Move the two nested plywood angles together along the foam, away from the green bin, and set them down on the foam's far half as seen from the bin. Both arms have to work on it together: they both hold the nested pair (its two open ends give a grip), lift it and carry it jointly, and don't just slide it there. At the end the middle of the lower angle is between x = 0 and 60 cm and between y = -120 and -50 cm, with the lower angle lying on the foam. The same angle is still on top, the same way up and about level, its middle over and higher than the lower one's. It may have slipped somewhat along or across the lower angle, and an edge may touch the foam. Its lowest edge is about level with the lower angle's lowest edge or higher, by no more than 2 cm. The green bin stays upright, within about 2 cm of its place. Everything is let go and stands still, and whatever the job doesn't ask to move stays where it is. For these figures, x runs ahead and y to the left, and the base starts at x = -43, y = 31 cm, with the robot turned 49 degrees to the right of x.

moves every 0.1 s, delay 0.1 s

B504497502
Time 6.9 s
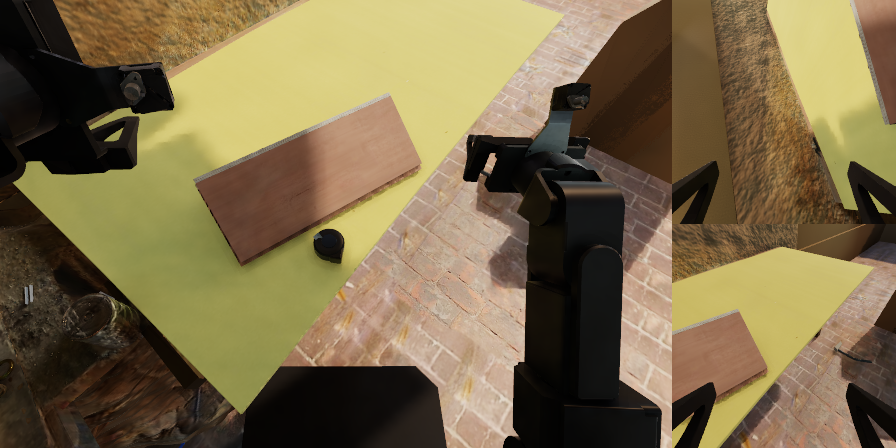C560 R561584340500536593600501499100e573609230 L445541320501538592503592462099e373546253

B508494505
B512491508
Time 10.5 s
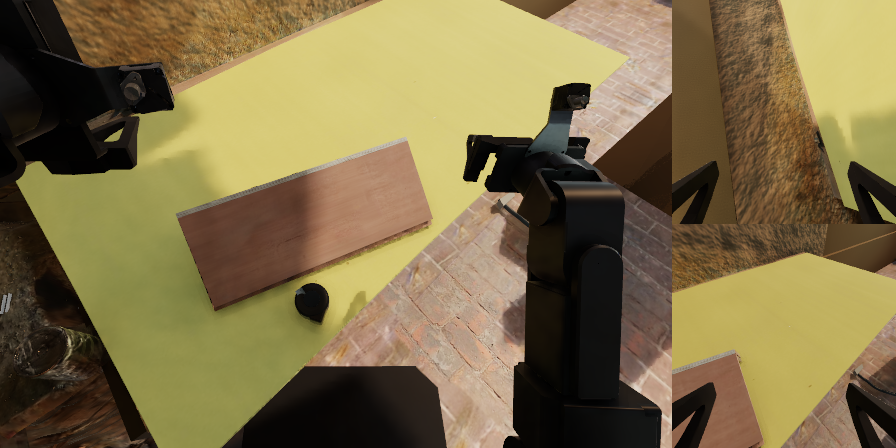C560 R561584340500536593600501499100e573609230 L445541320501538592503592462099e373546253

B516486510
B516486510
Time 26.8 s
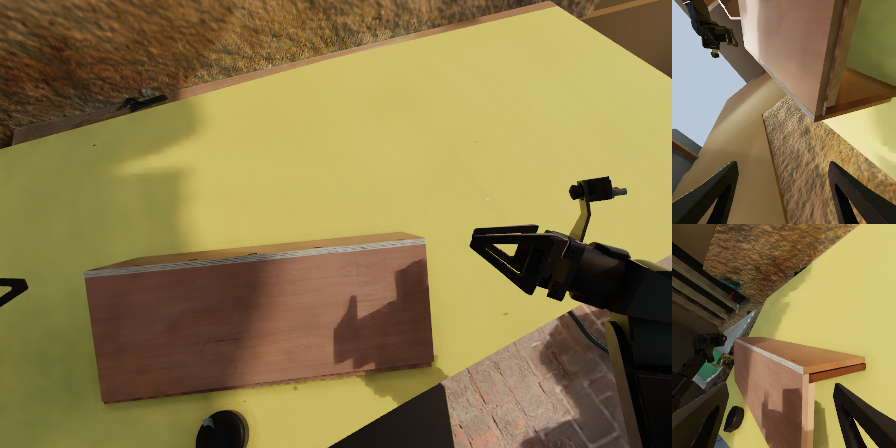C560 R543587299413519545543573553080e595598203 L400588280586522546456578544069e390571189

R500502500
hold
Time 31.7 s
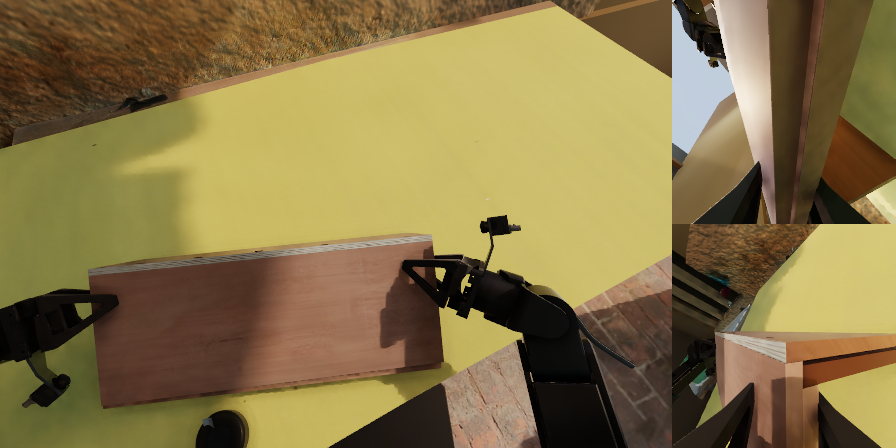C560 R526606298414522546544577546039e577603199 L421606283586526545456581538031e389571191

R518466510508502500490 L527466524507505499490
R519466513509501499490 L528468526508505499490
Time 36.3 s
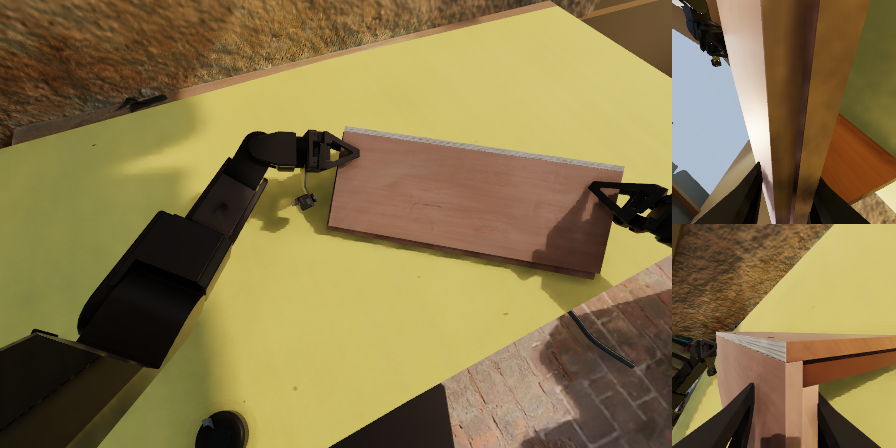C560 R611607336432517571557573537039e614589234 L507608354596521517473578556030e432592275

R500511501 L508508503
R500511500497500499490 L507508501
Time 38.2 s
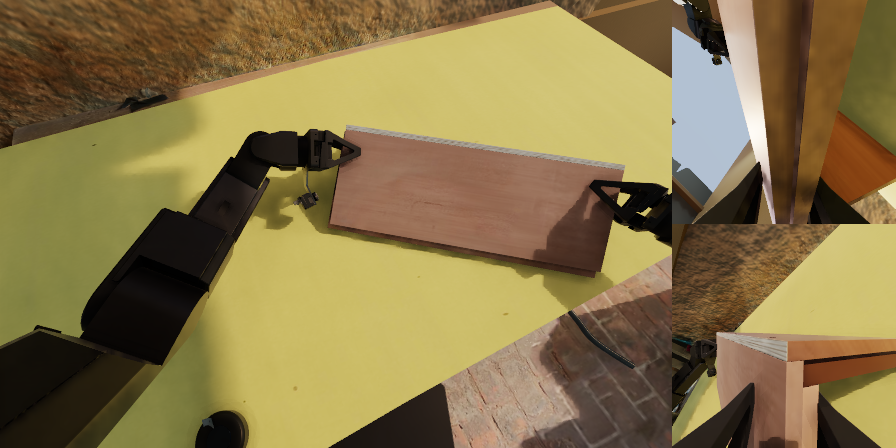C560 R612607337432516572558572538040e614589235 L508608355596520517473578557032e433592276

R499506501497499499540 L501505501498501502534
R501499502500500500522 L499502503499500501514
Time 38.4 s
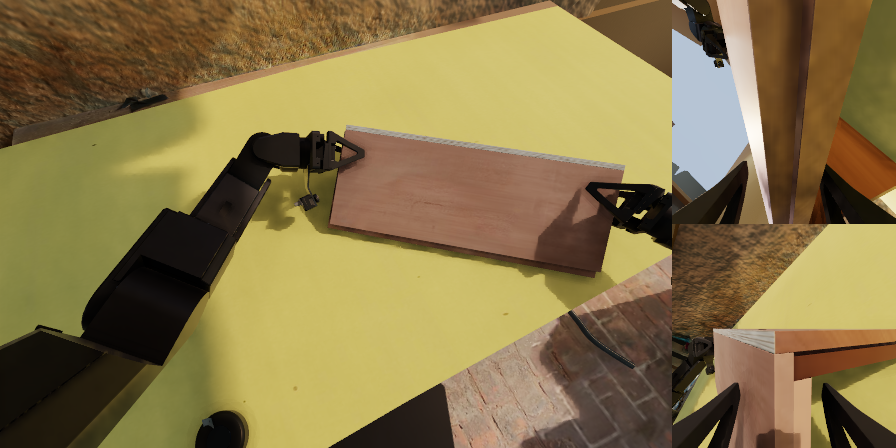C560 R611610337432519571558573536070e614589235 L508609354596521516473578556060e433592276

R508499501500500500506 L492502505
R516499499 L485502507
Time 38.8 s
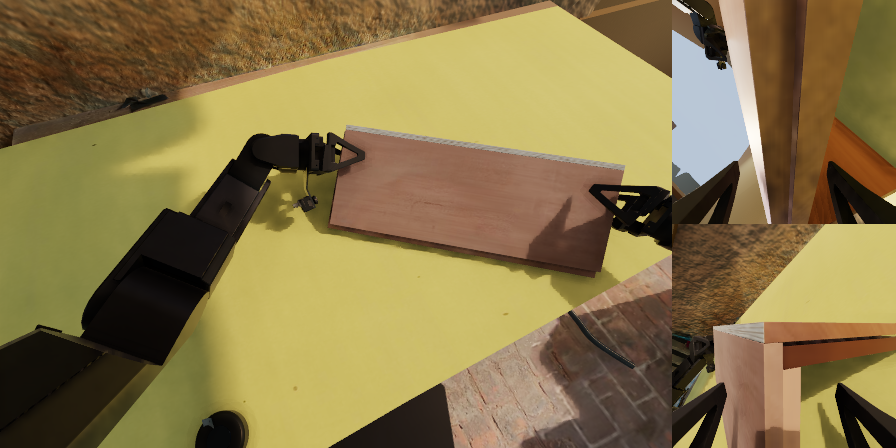C560 R614610335431519570557574536083e615587236 L507610353597521514475579557067e432591277

R540495497 L460497516500497501500
R541495496e523474515 L459494517500497501500
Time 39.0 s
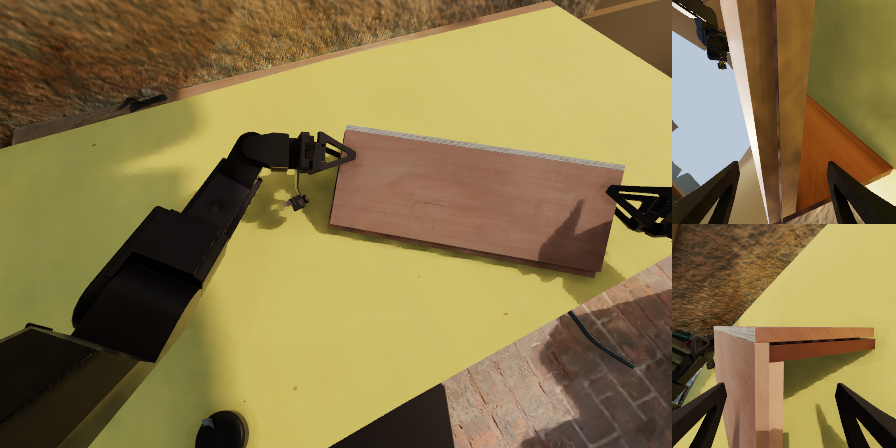C560 R620609334431519570557573537083e618584238 L502610354597521513475578557067e430590277

R530496498e520476511 L470495514
R525489497497501498500 L475484513499497501500
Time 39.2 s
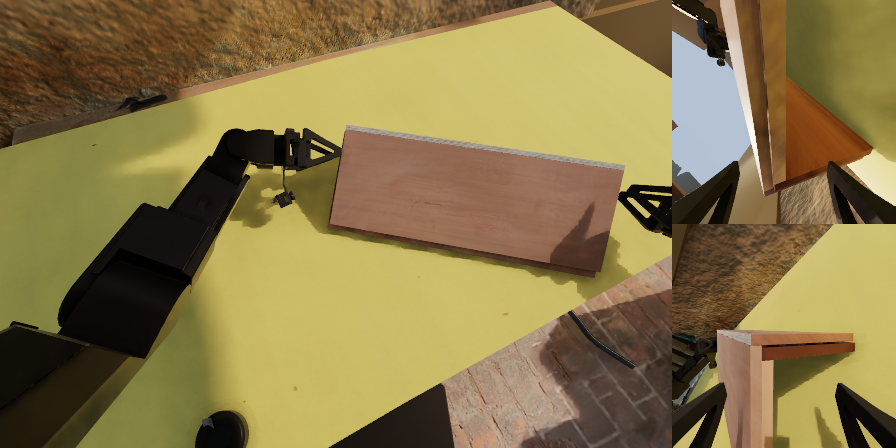C560 R627608333431518570557573537083e622580240 L496609356597522514474578557067e427589277

R522475498 L477473511
R514467499 L480462509503499500500
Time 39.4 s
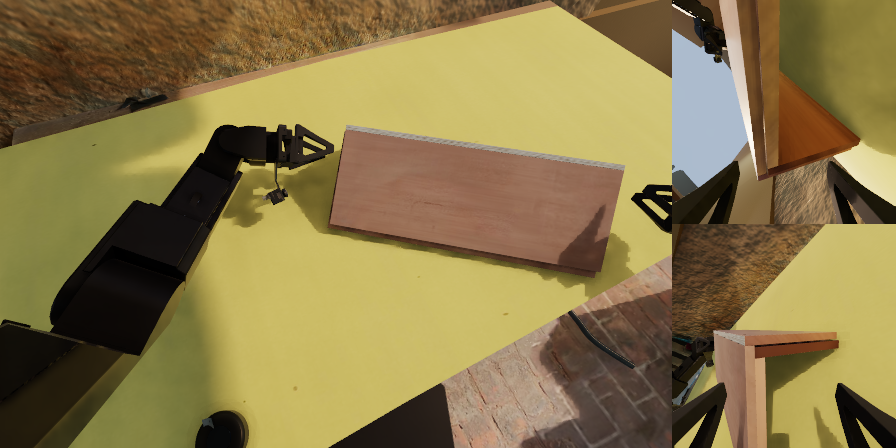C560 R632606333432520571558574534083e625577241 L493608357596523514473580554067e425588277

R509460501503500498500e518479485 L487458508503499499500
R502463499503499498500e517479483 L495459506503499499500
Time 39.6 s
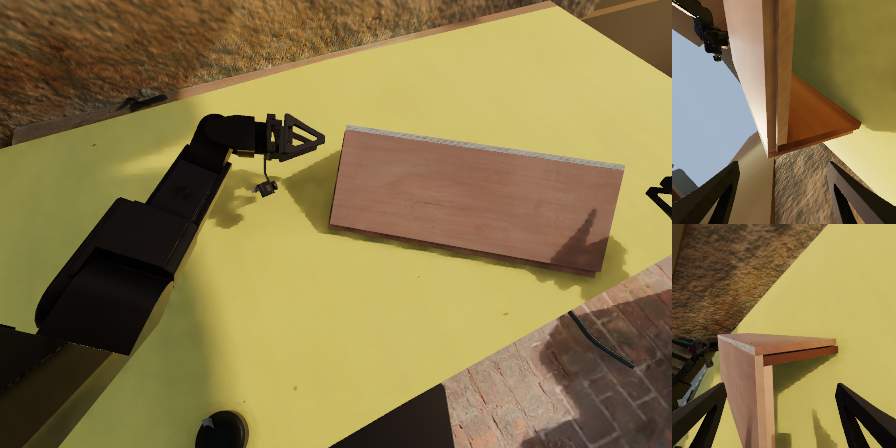C560 R635600334433518572557575534083e627574239 L489603357596523515472580553067e422587277

R498474495499497497500 L497461506504499499500
R496483498 L495473505503500500500
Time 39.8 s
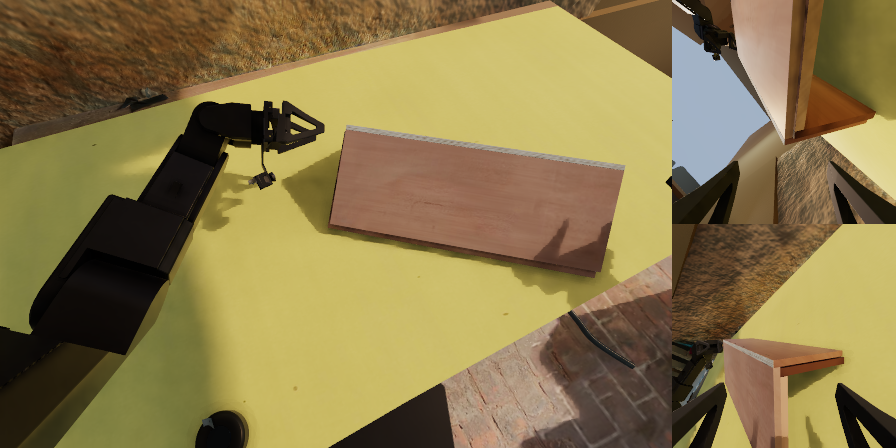C560 R636594333433520572558574534083e630570237 L490597358596523515473580554067e421587277

R495492499 L494484506
R498498500 L494491506
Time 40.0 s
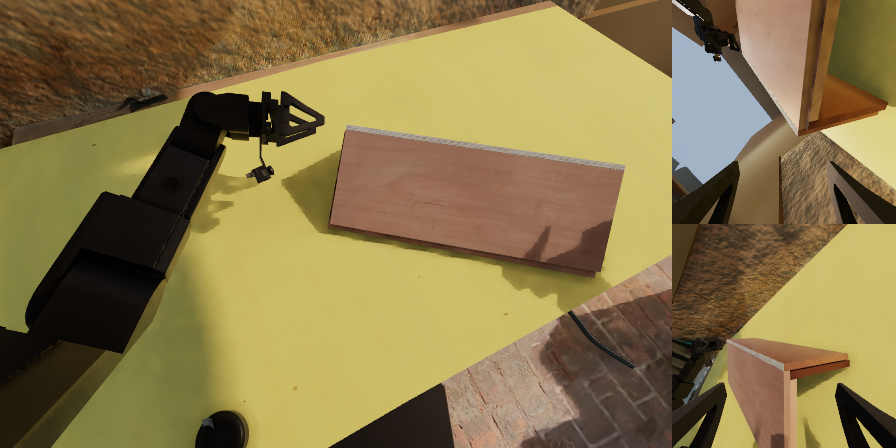C560 R635591333433520571558573535083e631569235 L490593358596523515473579555067e421587277

R499498499 L494494505
R499498499 L494494505
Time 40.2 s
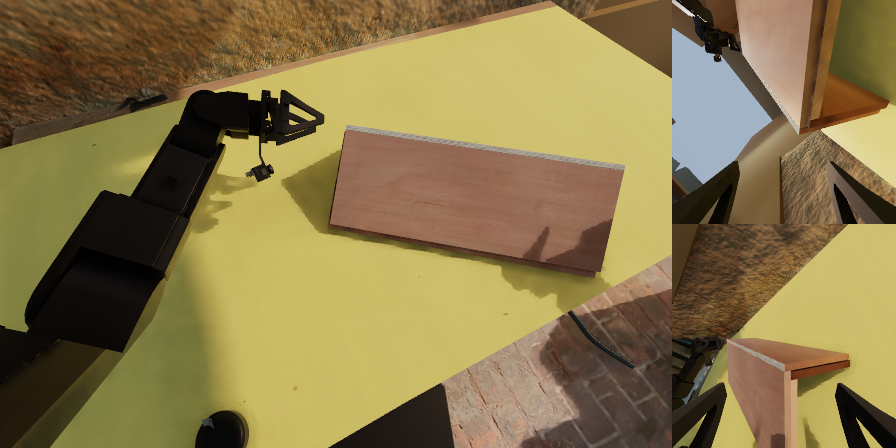C560 R635591333432520571558573535083e631569235 L490593358596523515473579555067e420586277

L494494505
L496494505
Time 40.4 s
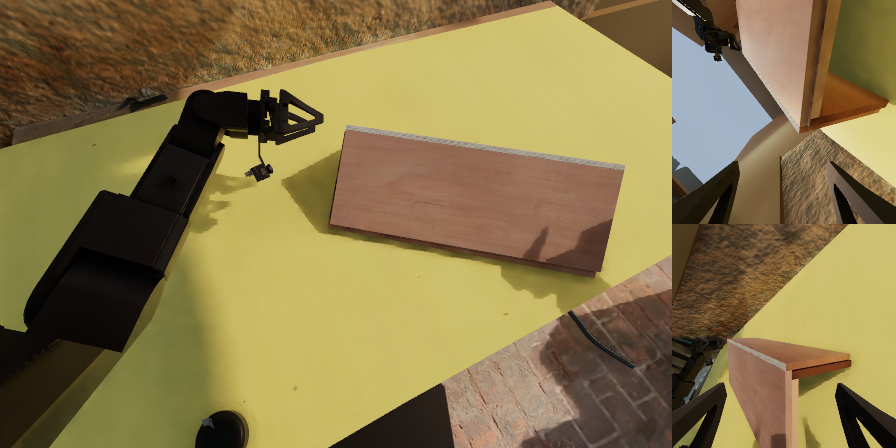C560 R635591333432520571558573535083e631569235 L489593358596523515473579555067e420586277

L498496504
L499499502
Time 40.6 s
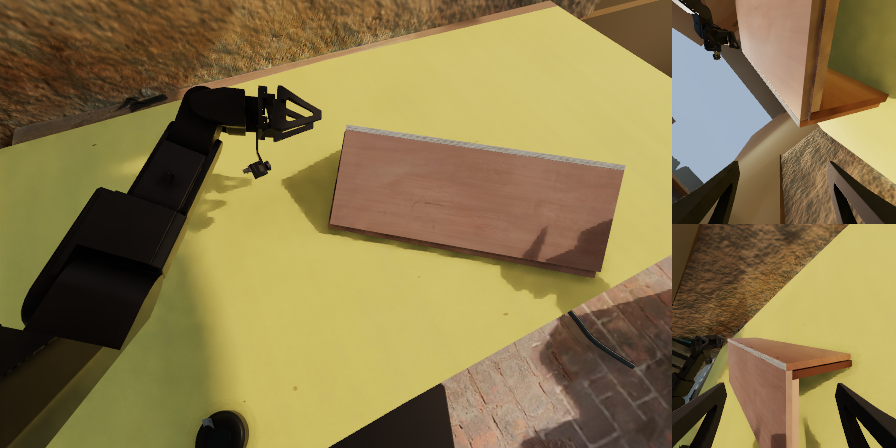C560 R635591333432520571558573536083e631569235 L489591359596523515473579555067e420586277

hold
hold
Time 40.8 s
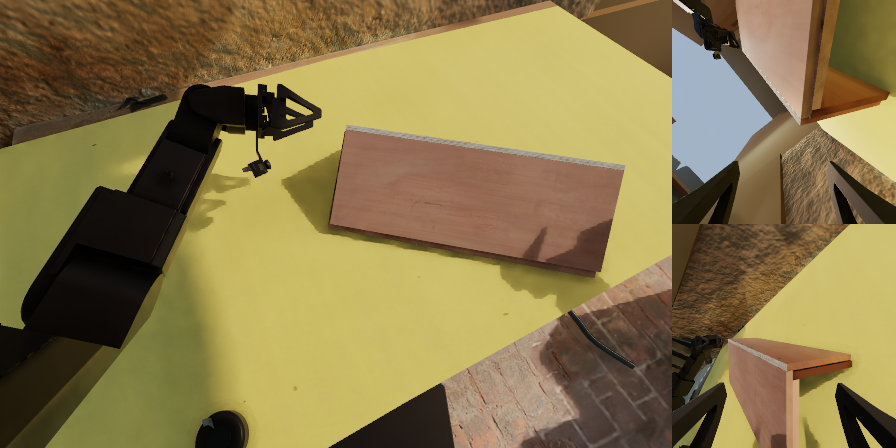C560 R635590333432519571558573536083e631569235 L489591359596523516473578556067e420586278

hold
hold
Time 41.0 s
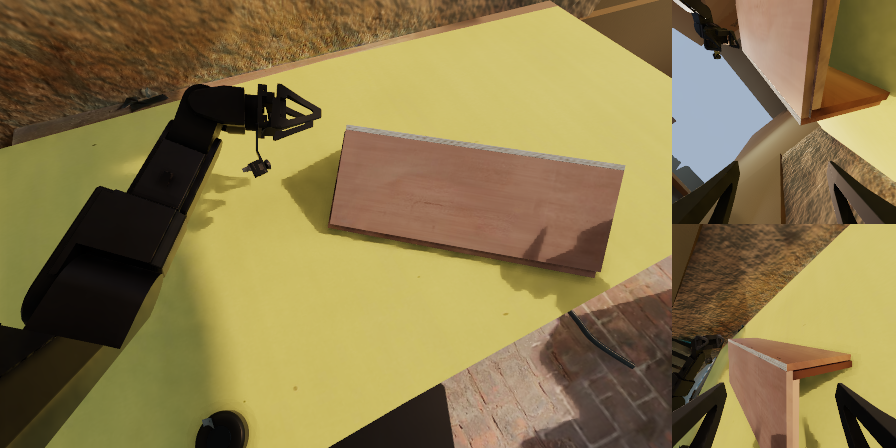C560 R635590333432519571558573536083e631569235 L489591359596523516473578556067e420586278

hold
hold
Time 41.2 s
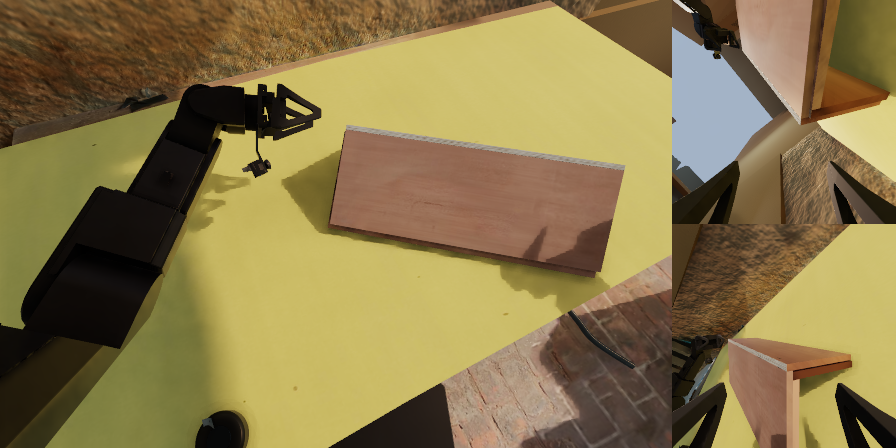C560 R635590333432519571558573536083e631569235 L489591359596523516473578556067e420586278

hold
hold
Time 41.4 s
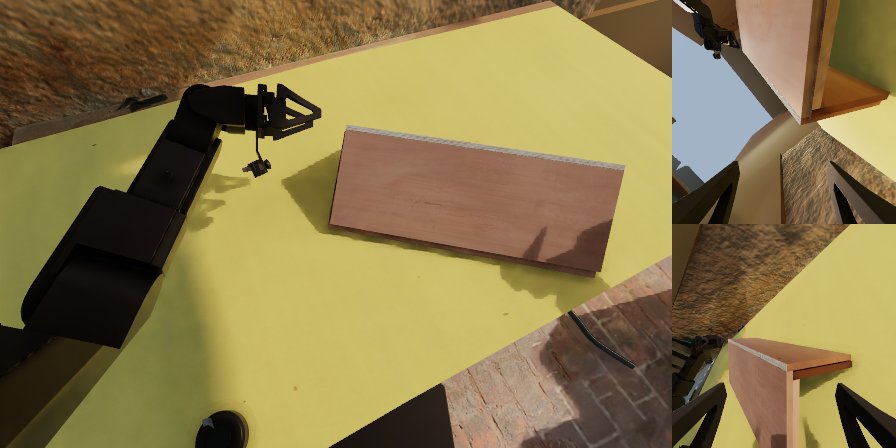C560 R635590333432519571558573536083e631569235 L489591359596523516473578556067e420586278

hold
hold
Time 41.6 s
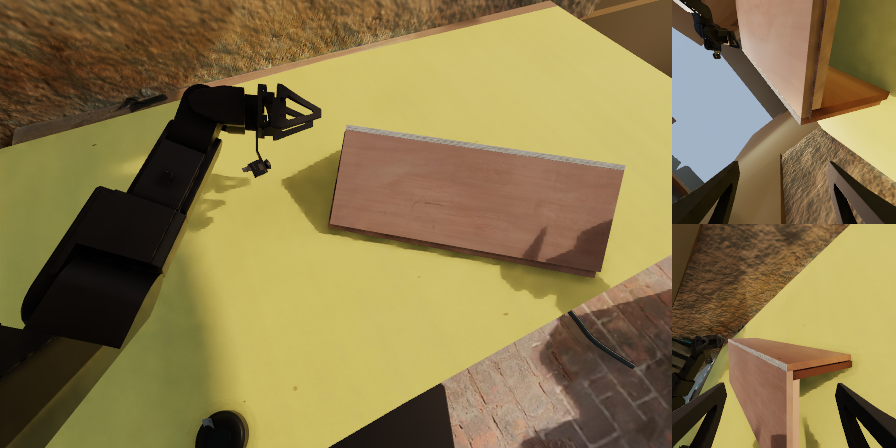C560 R635590333432519571558573536083e631569235 L489591359596522516473578556067e420586278

hold
hold
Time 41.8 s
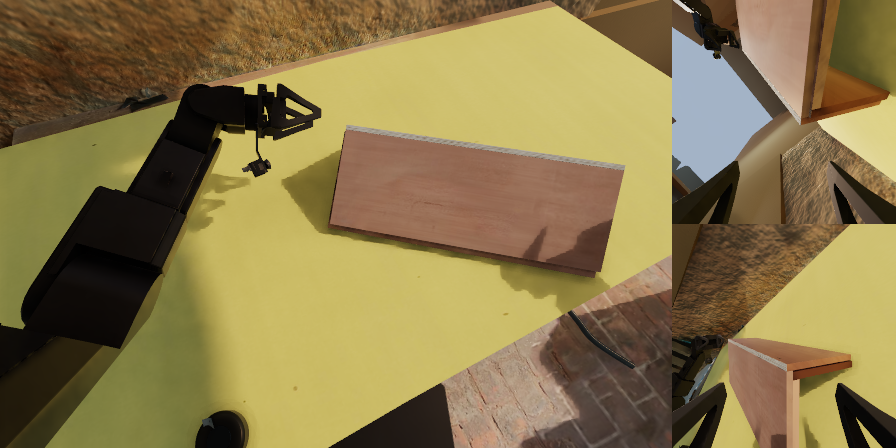C560 R635590333432519571558573536083e631569235 L489591359596522516473578556067e420585278

done
